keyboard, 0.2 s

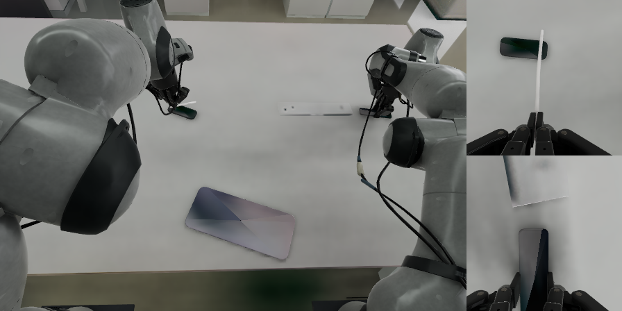R 608 834 758, 0 100 0, 13 0 99, 34. L -162 672 617, 7 99 9, 96 -4 -29, 6. Camera 846, 3 84 54, 100 -4 0

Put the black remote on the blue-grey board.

R> x34 L> d16 f11 s24 i3 e12 l5 x6
